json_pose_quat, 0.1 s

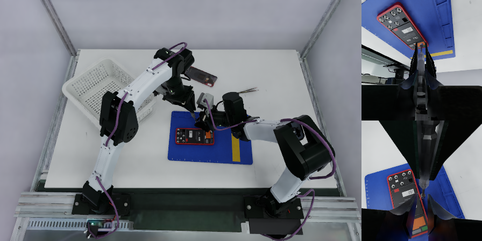R 320 -38 65, 34 83 -45, 92 -39 -2, 23. L 336 -9 133, -14 -23 -96, 91 -42 -3, 14. Camera -157 15 946, 48 1 -88, 2 -100 -1
{"right": {"position": [0.320, -0.038, 0.065], "rotation": [0.298, -0.713, -0.465, -0.431], "gripper": 0.023}, "left": {"position": [0.336, -0.009, 0.133], "rotation": [0.060, 0.835, 0.533, -0.120], "gripper": 0.014}}

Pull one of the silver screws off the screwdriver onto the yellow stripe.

{"right": {"position": [0.321, -0.033, 0.066], "rotation": [0.302, -0.710, -0.469, -0.430]}, "left": {"rotation": [0.059, 0.835, 0.533, -0.120], "gripper": 0.000}}
